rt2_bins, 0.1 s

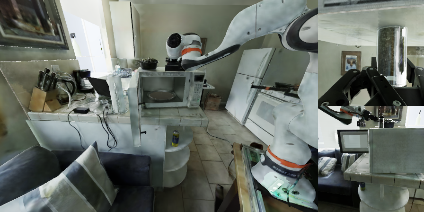R 671 -275 682, 32 -88 -35, 94 35 -1, 43. Camera 323 584 727, 45 -79 -42, -87 -50 1

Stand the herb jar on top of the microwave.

0 128 128 128 128 128 128 245
